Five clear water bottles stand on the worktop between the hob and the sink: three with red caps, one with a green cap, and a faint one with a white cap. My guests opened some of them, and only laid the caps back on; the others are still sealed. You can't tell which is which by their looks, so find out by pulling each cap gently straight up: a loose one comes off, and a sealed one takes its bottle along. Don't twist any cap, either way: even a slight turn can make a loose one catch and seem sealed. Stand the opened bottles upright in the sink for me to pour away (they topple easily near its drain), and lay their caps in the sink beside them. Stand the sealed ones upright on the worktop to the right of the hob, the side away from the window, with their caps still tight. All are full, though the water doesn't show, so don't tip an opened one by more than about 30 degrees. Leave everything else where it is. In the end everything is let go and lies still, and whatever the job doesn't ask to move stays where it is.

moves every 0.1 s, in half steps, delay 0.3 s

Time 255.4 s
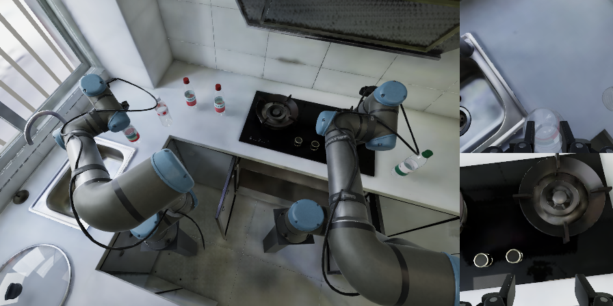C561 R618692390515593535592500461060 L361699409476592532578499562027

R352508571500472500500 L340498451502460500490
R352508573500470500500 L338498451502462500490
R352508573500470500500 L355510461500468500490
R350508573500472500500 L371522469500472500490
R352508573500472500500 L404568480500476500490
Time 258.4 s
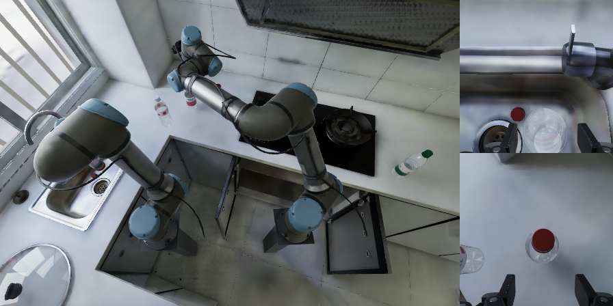C561 R445701473478593531582500557060 L303748392461591515531498595061

L504506498
L504506498
L502506498
L502506498
L502506498
L502506498
L502506498
L502506498
L502506498
L502504500
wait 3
R495504510 L500486500
R490508517 L500474500
R476526540 L510434501500504500500
R466540553 L520406504500508500500
R467554551 L552378507498520500500
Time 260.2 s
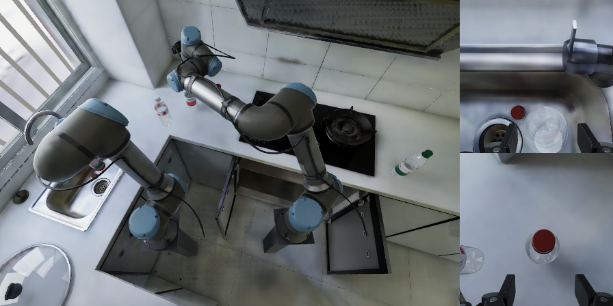C561 R444702474478593531582500557060 L303747392461591515531498595061

R476558536 L573374512498528500500
R490546519 L597378512498538500500
R495530514 L605386513498542498500
R499512506500500500460 L615396514496544498500
R500508502500500500460 L621400515496542498500
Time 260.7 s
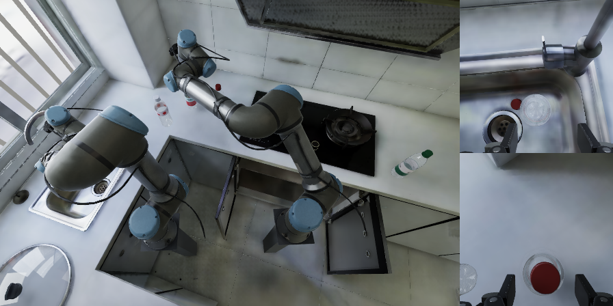C561 R438713483479593531582500557060 L315723393465592519546499589061

R500502500500500500460 L611410514498534500500
R500502500500500500460 L601420512498526500500
R502500500500500500468 L569444509500516500500
R502500500500500500468 L548460507500510500500
R502494500500500500468 L520482502
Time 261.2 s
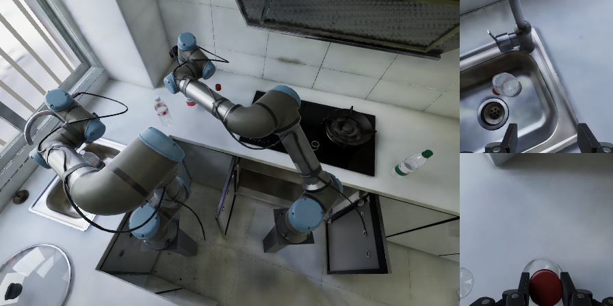C561 R438714484479593531582500557032 L340703396473593526569500572061

R502486500 L510490501
R502478500
R500470502
R500478500
R500484500
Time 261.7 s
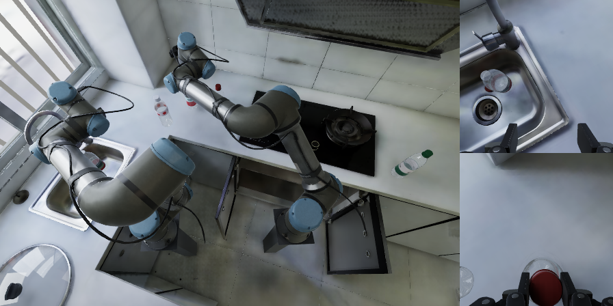C561 R438713483479593530582500557032 L346698397475593527572500569061

R502492500
R500490502
R500490502
R500490502
R500492500
R500492500
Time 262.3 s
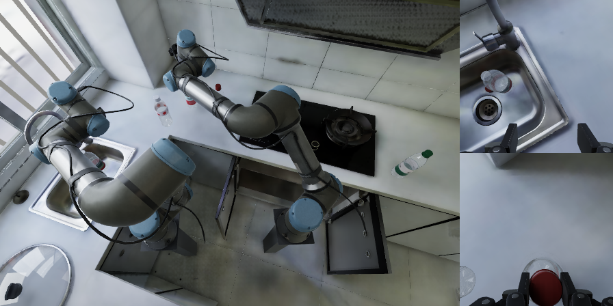C561 R438711483479593530582500557032 L346698397474593527572500569061

R500478500
R502462500
R505420492500504500490 L513500507
R510390483500506500490 L527500513
R525382452502510500490 L567502531500504500500
R538396425502510502490 L594502542500506500500
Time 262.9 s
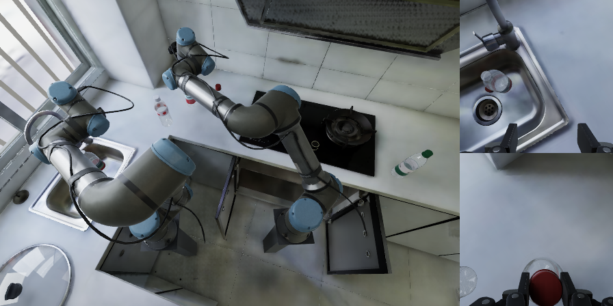C561 R438704483480593530583500556032 L347698397474593527572500569061

R558434385502514502490 L629504558500514500500
R568458370500514502490 L640502563500518500500
R588484364500516500490 L650504566500526500500
R601486376502516500490 L650504568500528500500
R625492396502518500490 L648502568500532500500
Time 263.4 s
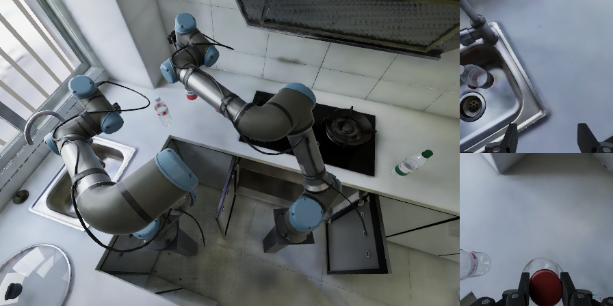C561 R448688465482593532587500549032 L368698406476593529577500564061

R638494412502520502490 L650502570500532500500
R651494439500522502490 L648502568500534500500
R656496452500522502490 L650504568500534500500
R661494464500522500490 L648504568500536500500
R663496465502522500490 L650504568500536500500
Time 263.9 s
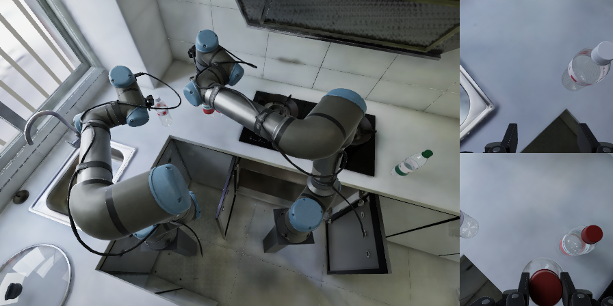C561 R479687441487593535594500534032 L405699423485593534591500541061

R662496467502522500490 L650504568500536500500
R663496465502524500490 L652504568500536500500
R662496467500524500490 L650504568500536500500
R663498465500526500490 L650504568502534500500
R663500465500524500490 L652504568500530500500
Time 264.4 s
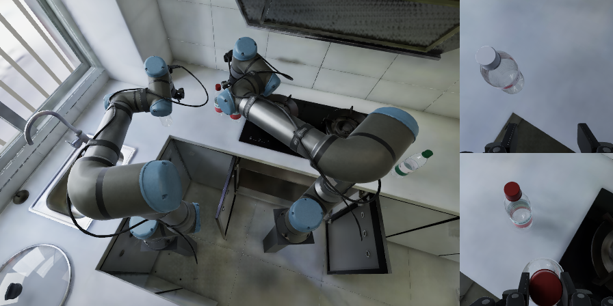C561 R511687434493593537598500519032 L435700436494593536599500517061

R661498462500524502490 L652506568500528500500
R663498465500524500490 L639506561500522500500
R663498465500526500490 L625506553500520500500
R663500465500526500490 L590504540500512500500
R663500465502526500490 L563504529500508500500
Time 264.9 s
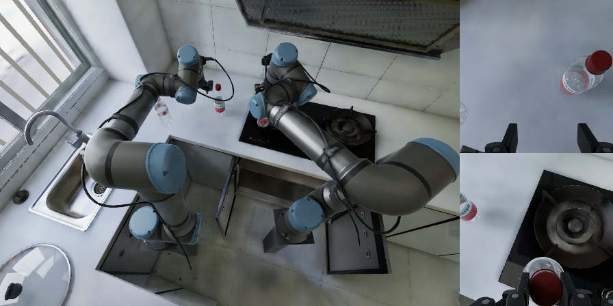C561 R548686426500593537600500500032 L468701451502593537600500493061

R661500464502524500490 L527504511
R661500462502524500490 L514502505
R661498464500524500490
R661500462500526500490
R661498464500524500490
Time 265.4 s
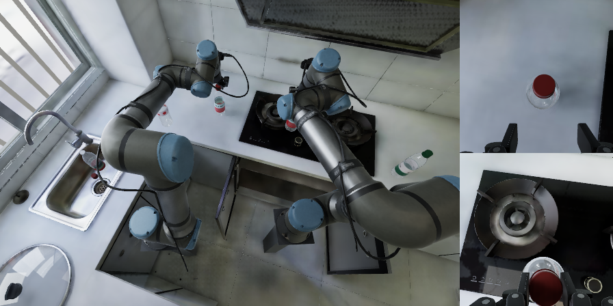C561 R584687418508593537598500480032 L480701456505593537599500488061

R663498465500524500490
R660498466500522500490
R660500466500524500490
R660498466502522500490
R662498467502522500490
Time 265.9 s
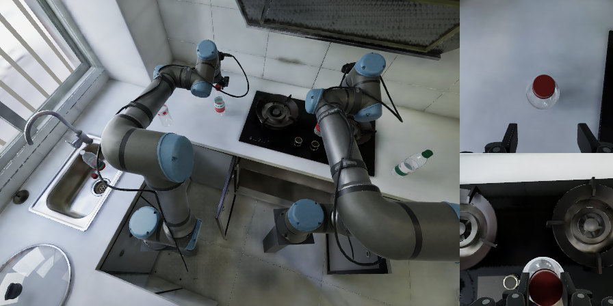C561 R620687410515593534592499462032 L481701456505593537599500488061

R660498466502520500490
R660500466500520500490
R661500464500518500490
R663500465500518500490
R663498465500518500490
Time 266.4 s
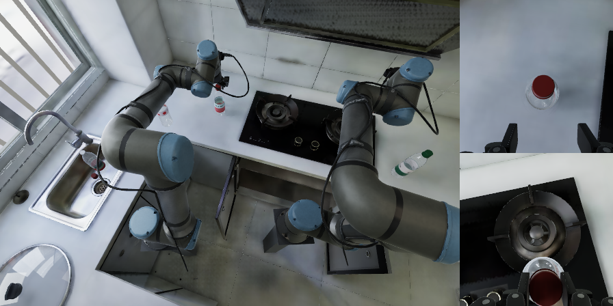C561 R656687402520593532585500447032 L481701457505593537599500488061

R660498466500516500490
R660504466500514500490
R659510464500514500490
R648534467500512500490
R634556470502510500490
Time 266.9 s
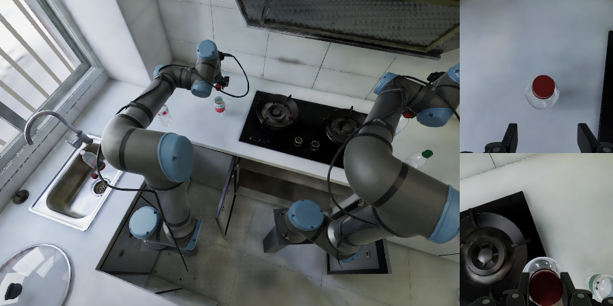C561 R693687395524593528577500436032 L481701457505593537599500488061

R592592481
R560610486
R521602494
R511582495
R500550500
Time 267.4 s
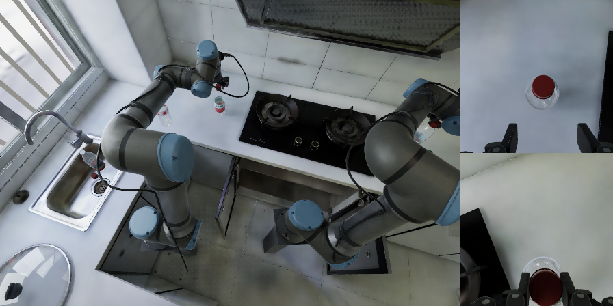C561 R719701389526593527573500431032 L481701457505593537599500488061

R500536500
R500516500
R500508500
R500502500500500500528
R500502500500500500528
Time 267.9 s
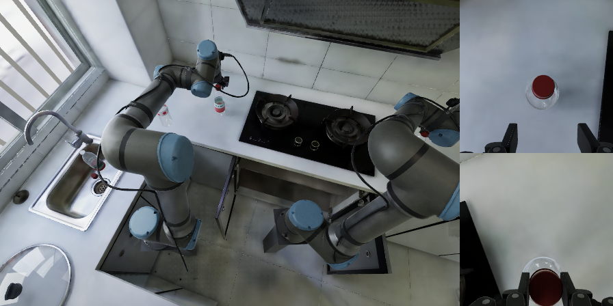C561 R720713389526593527573500431032 L481701457505593537599500488061

R500502500500500500528
R498502500500500500519
R498502500500500500507
hold
hold
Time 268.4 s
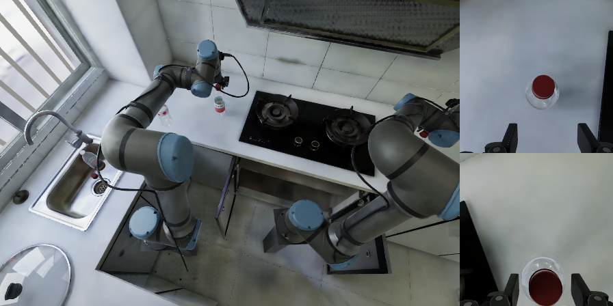C561 R720713389526593528573500431060 L481701457505593537599500488061

hold
R500484500 L501504510
R498468500 L502508522
R474440503500498500500 L503526549
R447424505500494500500 L505538569
R396428509500488500500 L503554567
R364446512500482500500 L503558551
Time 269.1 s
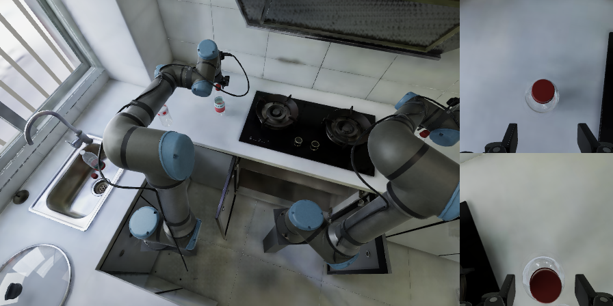C561 R719709389525593527573500431060 L481703460505593537599500487061

R336470515500476500500 L499548526
R336482515500474500500 L498532516
R334494513500470500500 L497512506500500500460
R336496515500468500500 L498508502498500500460
R334498515500466500500 L498504500498500500460
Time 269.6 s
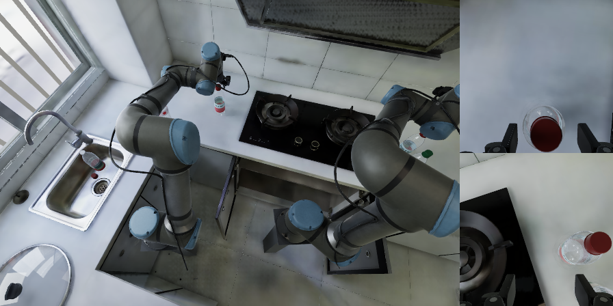C561 R690698391521593531582500442060 L482713470505593537599500488061

R334498515500466500500 L498504500498500500460
R334498515500466500500 L498502500500500500468
R334498515500464500500 L498502500500500500468
R334500515500464500500 L498492500500500500468
R334500513500464500500 L498484500
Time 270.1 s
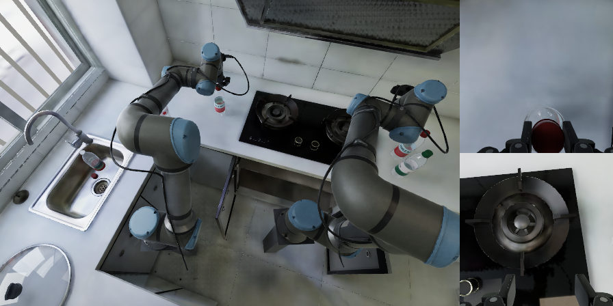C561 R652698395513593535594500465060 L482714471505593537599500487033

R334500513500466500500 L498472500
R334498513500466500500 L498464500
R334500513500466500500 L498464500
R336500515500468500500 L498468500
R336500515500472500500 L498478500
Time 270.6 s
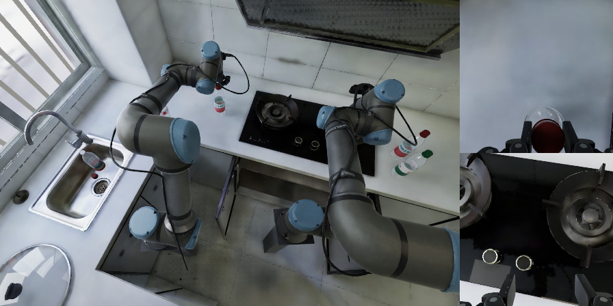C561 R611698398502593537600500495060 L482710471505593537599500487033

R336500513500474500500 L498486500
R346500510500478500500 L498494500
R358500509500482500500 L498494500
R401500508500488500500 L498496500
R433500505500492500500
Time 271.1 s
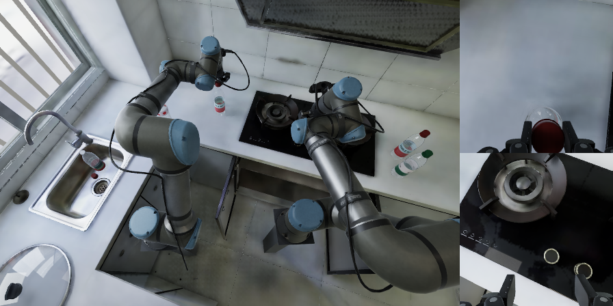C561 R574698402494593537599500516060 L482707471505593537599500487033

R474500503
R488500503
hold
hold
hold
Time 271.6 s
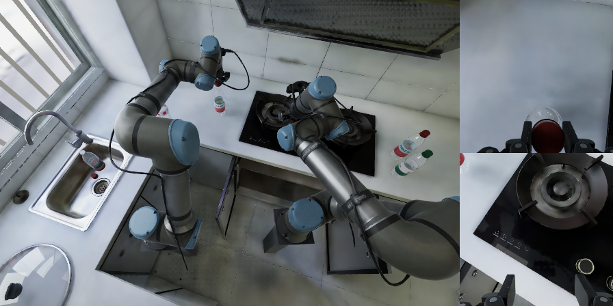C561 R563698402492593537598500520060 L482707471505593537599500487033

L496486498
L494472495
L464460474500496500490
L436458453500492500490
L395468425500486500490
L379478411500484500490
L365490404500478500490
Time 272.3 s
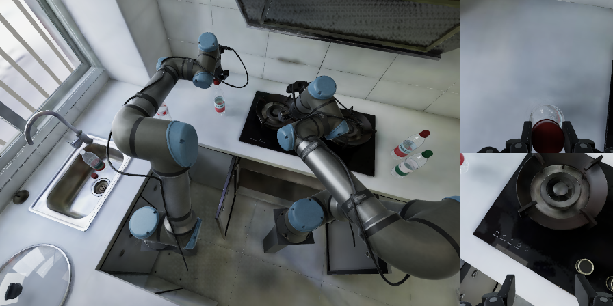C561 R563698403492593537598500520060 L476701467504593537599500490033

L367494404500476500490
L367500404500474500490
L365500402500474500490
R486500503 L365500404500472500490
R471500507 L365500404500470500490
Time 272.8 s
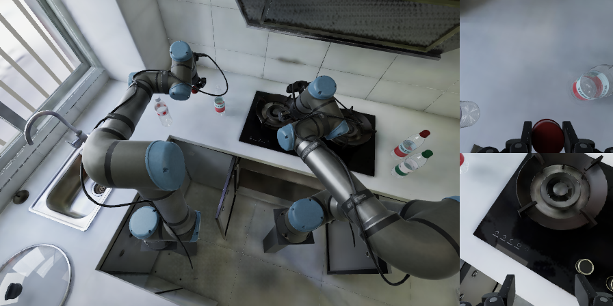C561 R563698403492593537598500520060 L448698446498593537600500506033

R434500517 L365504404500468500490
R407502527500498500500 L365506402500466500490
R370504535500492500500 L365512402500466500490
R357504538500488498500 L367516402500466500490
R347504540500484498500 L367522402500466500490
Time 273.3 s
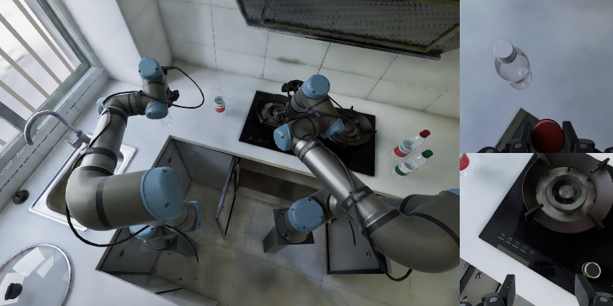C561 R553698405492593537598500521060 L417698424489593536596500529033

R347504540500482500500 L367526402500464500490
R347504540500480500500 L367532402498464500490
R347504539500480500500 L369534404500464500490
R347504539500480500500 L371540406500466500490
R347506540500478500500 L371542406500466500490
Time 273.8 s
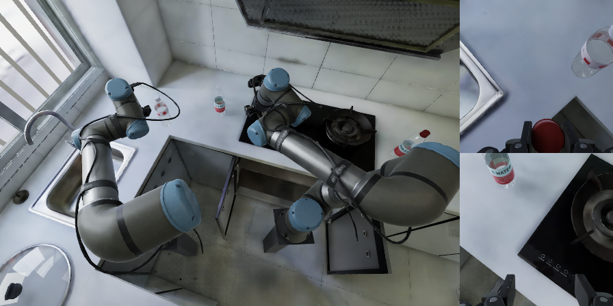C561 R520699414488593535595500532060 L387702402480593532584500554033

R347506540500476500500 L371546406498466500490
R347506540500476500500 L371544406500466500490
R347504539500478500500 L371546404500468500490
R347504539500478500500 L371546404500468500490
R347506539498478500500 L371548406500470498490
